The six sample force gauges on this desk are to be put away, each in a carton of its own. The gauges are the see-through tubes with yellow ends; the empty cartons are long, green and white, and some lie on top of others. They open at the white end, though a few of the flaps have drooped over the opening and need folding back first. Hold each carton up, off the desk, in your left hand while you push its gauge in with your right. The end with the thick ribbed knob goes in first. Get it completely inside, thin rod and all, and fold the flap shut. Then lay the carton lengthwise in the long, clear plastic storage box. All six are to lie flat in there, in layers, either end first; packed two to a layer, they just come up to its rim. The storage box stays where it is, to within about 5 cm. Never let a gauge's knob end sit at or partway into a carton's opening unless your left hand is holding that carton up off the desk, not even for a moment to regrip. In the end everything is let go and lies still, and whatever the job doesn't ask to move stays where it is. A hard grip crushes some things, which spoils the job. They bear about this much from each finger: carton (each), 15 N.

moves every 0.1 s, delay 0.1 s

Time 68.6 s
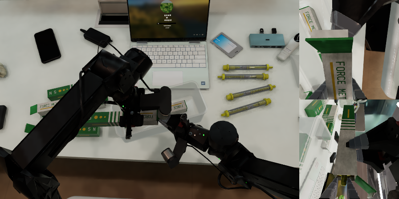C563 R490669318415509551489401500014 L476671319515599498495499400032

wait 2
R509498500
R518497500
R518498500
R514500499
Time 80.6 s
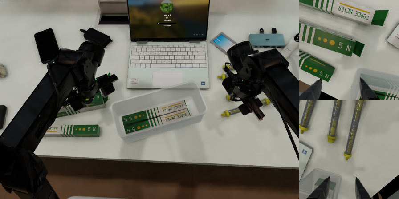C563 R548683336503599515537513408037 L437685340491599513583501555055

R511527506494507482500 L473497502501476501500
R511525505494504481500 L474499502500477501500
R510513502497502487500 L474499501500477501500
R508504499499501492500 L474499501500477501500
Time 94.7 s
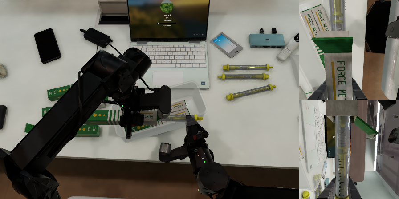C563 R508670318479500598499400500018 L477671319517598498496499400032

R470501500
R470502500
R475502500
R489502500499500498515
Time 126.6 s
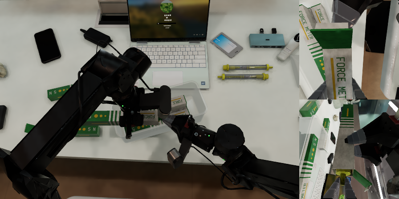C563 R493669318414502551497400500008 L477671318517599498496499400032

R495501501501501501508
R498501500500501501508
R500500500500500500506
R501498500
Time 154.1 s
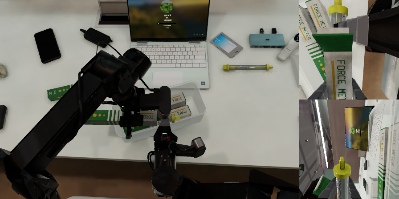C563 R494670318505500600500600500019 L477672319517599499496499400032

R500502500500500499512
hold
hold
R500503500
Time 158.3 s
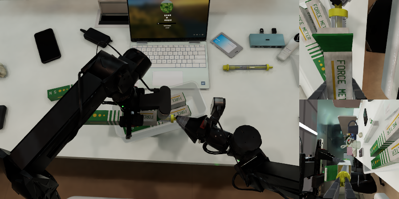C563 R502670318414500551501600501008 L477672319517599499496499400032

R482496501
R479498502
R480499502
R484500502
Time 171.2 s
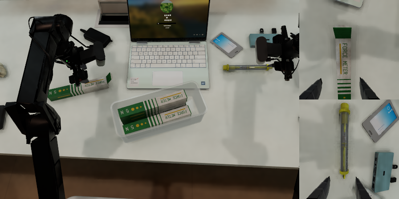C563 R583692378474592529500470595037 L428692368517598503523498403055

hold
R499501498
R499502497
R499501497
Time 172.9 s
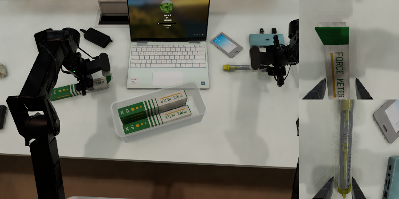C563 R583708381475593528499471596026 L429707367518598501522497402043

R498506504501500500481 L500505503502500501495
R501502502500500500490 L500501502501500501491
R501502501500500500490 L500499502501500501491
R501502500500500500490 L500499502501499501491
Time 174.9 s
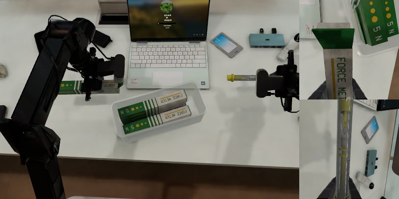C563 R577684354477575562500436577018 L447678347517599498499498400032

R483484492513499501490 L521495483
R485485492513500501490 L519496483
R484487488513501500490 L522497480500500500500
R481485485515501500490 L527494475
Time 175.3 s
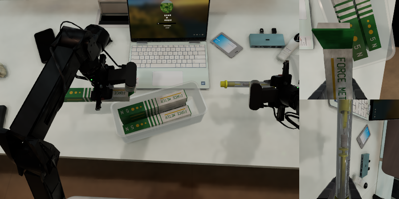C563 R570682348476566571499427568018 L456676339517599498498499400032

R486485491513501501490 L521496482
R487486491513501501490 L519497482
R484485488514501500490 L522497480
R480484484515500501490 L528494475500500500500
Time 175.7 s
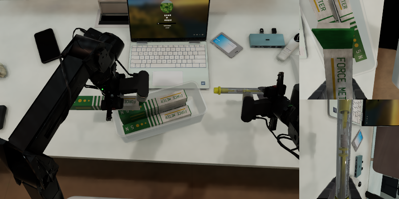C563 R564680341477556580499418557018 L464673330517599499497499400032

R486485491513501501490 L520496482
R485485488514501501490 L517497484
R480483482517501501490 L519497482
R480483483516501501490 L520497483499500500500
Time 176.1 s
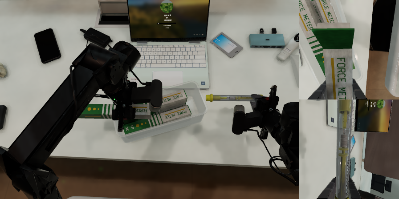C563 R556677333477542588497410543018 L474671321517599499496500400032

R480481483517502501490 L511499491
R479481480518502501490 L502501498
R481482482517501502490
R483481485516502502490
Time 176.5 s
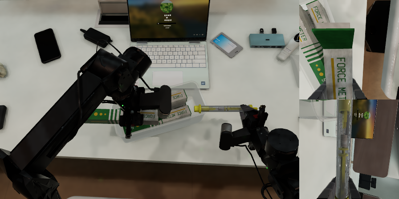C563 R548675326476529593496404528018 L477670319517599498495499400032

R482481486515502502490
R483482487514502502490
R487484489513502502490
R494487495509502502490
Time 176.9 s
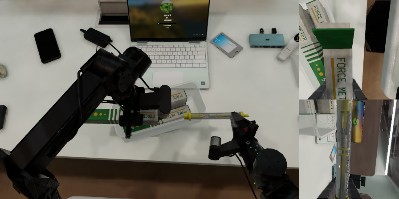C563 R541672320476515596495401514018 L477670319517599498496499400032

R494488498507502502490
R492489498507501502490
R491491497506501502490
R492490498506501502490
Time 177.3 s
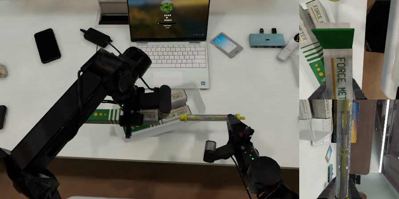C563 R537671318477508597495400507018 L477670319517599498496499400032

R494490499506501502490
R494491499506501502490
R493490498505501502490
R495490499504501502490
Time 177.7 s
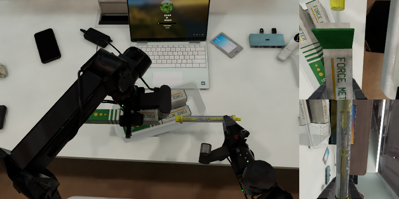C563 R535671317477505597495400504018 L477670319517599498496499400032

R498491500503500502490
R499492501503500502490
R499492501503500502490
R499493501503500502490
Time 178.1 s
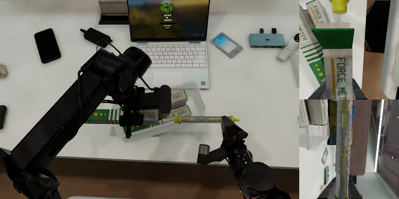C563 R534670317477504597495400503018 L477670319517599498496499400032

R499493501502500502490
R499495501
R499497501
hold
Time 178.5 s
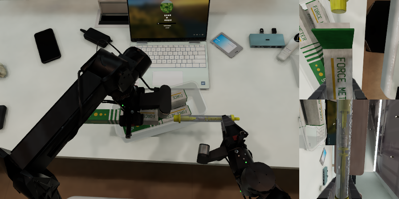C563 R534669317477502597496400501018 L477670319517599498496499400032

hold
R491498499501501501490
R482499498500502501490
R482498499
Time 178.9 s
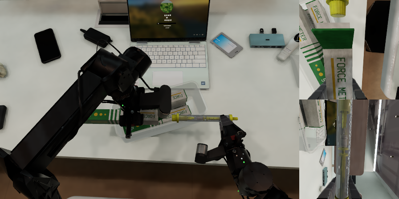C563 R530669317478502597496400501018 L477670319517599498496499400032

R486498500
R488500500
R488500500
R487500500
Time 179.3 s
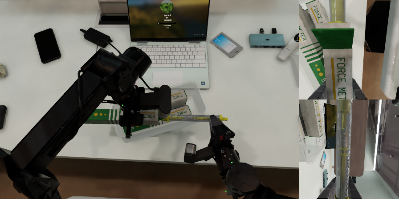C563 R526668317479501598497400501018 L477670319517599498496499400032

R487500501
R488500501
R488499500
R478500500
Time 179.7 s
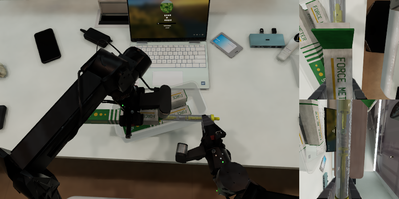C563 R520668317479501598497400501018 L477670319517599498496499400032

R469501501
R464500501
R464500501
R471500500
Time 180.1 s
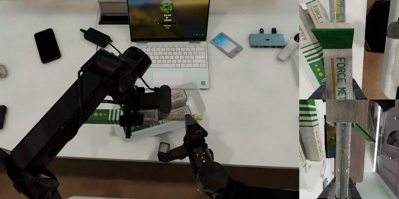C563 R508668318478501598497400500018 L477670319517599498496499400032

R472501500
R472501501
R477502501
R490502500500501499515
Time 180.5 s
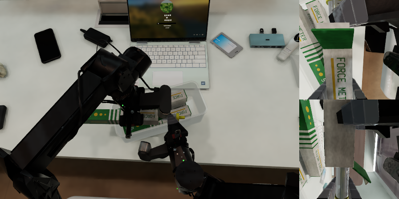C563 R496668319479500598498400500017 L477670319517599498496499400032

R499502500500501499515
R501502500500501499512
hold
hold
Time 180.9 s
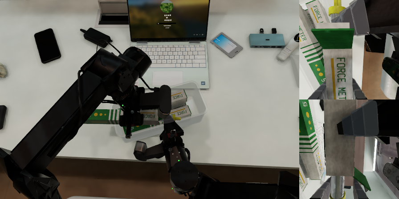C563 R495668319480500598498400500031 L477670319517599498496499400032

hold
hold
R507503499500495499500
R513505498500491499500
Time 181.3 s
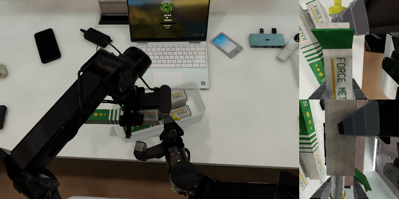C563 R496669318478501598497400500032 L477670319517599498496499400032

R510502498500492500500
R504498497500487501500
R503498496500481501500
R503499496500477501500
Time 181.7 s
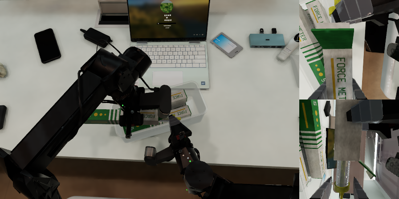C563 R500669318463501593496400500032 L477670319517599498496499400032

R501501494500476501500
R500500493499475501500
R501499492499475501500
R501500491499475500500
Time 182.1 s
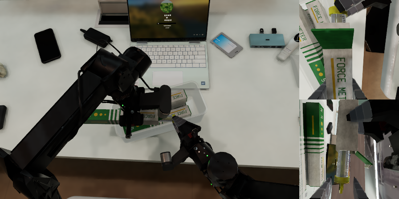C563 R501669317441501581497400499032 L477670319517599498496499400032

R501503491499475499500
R502503491499475499500
R502503490499475500500
R501502491499484500500
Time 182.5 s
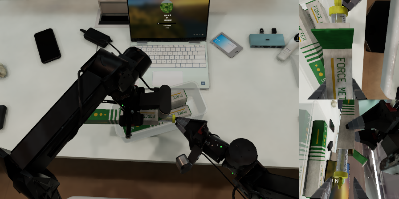C563 R503669315420501560498400498032 L477670319517599498496499400032

R499501494499492500500
R499500497
hold
hold
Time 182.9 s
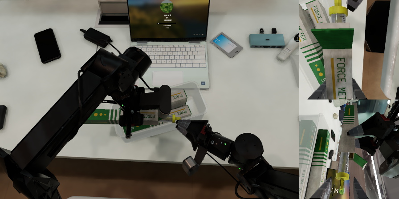C563 R503669313415501552498400498032 L477670319517599498496499400032

hold
R502500508
R503501517
R503502514499500500474
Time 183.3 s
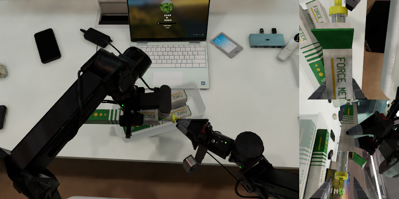C563 R503669316414501552498400498032 L477670319517599498496499400032

R501502504499500500474
R499500499500500500486
R500500500
hold
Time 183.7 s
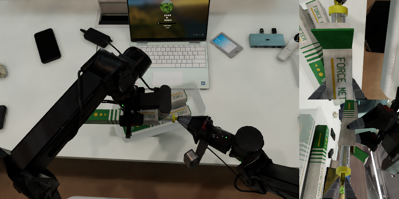C563 R504669318414501552498400499008 L477670319517599498496499400032

hold
R497497500
R494494500
R487494501
R483497502
R480500502
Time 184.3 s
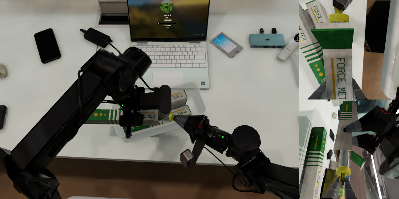C563 R500668317414501551498400499008 L477670319517599498496499400032

R480501502
R484501502
R488502502
R491503502
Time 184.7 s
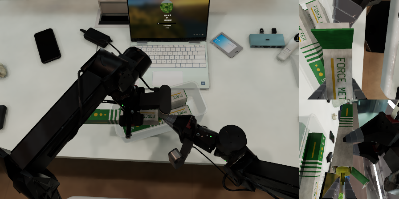C563 R494668318414502552498400499008 L477670319517599498496499400032

R492503501
R495502501500500500508
R498501501500500500508
R499501501500500500506
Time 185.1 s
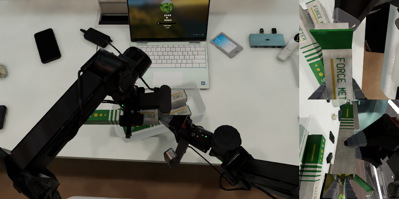C563 R491669318415501552498400499011 L477670319517599498496499400032

hold
hold
hold
R509499500
R518499500
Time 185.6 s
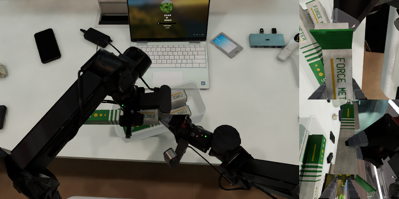C563 R492669318415502552498400499015 L477670319517599498496499400032

R519498499
R514498498
R507499498500499500485
R503500499500499500485
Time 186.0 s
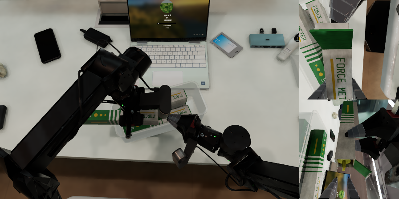C563 R497669318415501552498400499010 L477670319517599498496499400032

R501500499500499500495
hold
hold
hold
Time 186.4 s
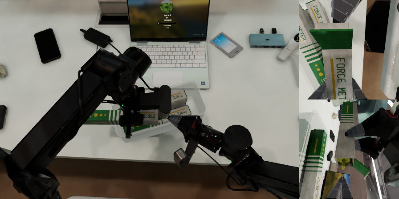C563 R497669318414501552498400499000 L477670319517599498496499400032

R493500499
R485500500
R479500501
R479501502
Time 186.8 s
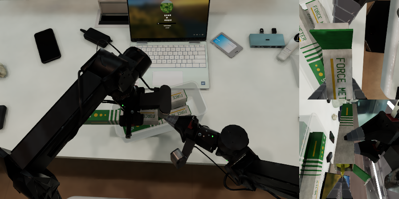C563 R494669318414501551498400499000 L477670319517599498496499400032

R486501502
R492502502
R506499501
R518495500
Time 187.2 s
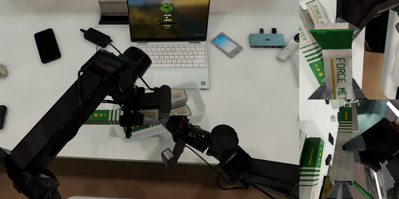C563 R490668318414501551498400499000 L477670319517599498496499400032

R526487499
R527481499
R517477499
R506476498
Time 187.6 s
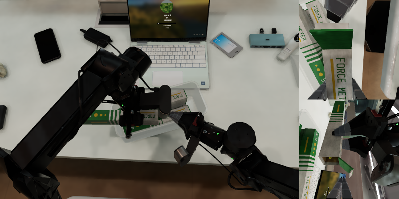C563 R499661318415499552499400497000 L477670319517599498496499400032

R493484499
R486492500
R483504501
R483509502
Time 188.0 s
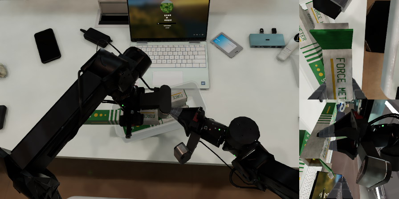C563 R496655318414500551499400498000 L477670319517599498496499400032

R494513502
R504512502
R506518500
R504522500
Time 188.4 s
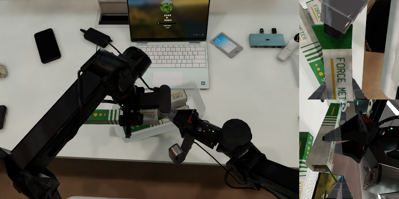C563 R495661318415501552498400498000 L476670319517599498496499400032

R500521499
R497519500
R494514500
R491510500
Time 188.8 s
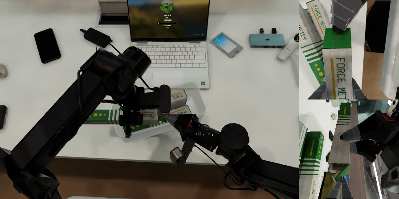C563 R495668319414502552498400499000 L477670319517599498496498400032

R489505500
R489502501
R493500501
R496499501
